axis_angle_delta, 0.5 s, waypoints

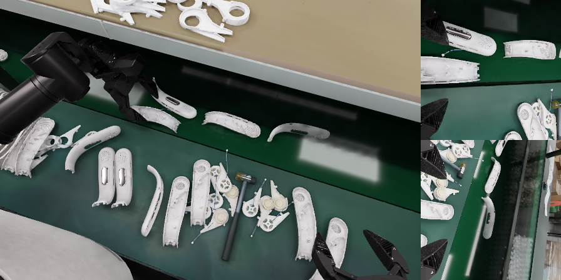R 270 -445 215, 76 30 -58, 36 -93 0, 92. L 473 106 69, 1 -50 -87, -100 0 -1, 84. Camera 146 -204 759, 38 13 -91, 33 -95 0

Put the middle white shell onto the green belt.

left position: -1.6 -2.7 -0.2; rotation: -0.20 0.21 -0.96 5.8; gripper: 8.5
